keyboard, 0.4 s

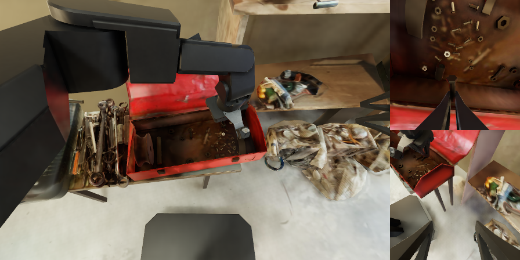R 396 326 237, -63 64 44, 57 0 82, 56. L 82 455 312, -7 98 17, -92 0 -39, 6. Base. Camera 1367, 0 87 50, 100 0 0

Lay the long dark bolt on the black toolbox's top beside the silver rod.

R> x1 L> a15 r8 s10 k2 q5 l1 x6 B 0 0 -0.1
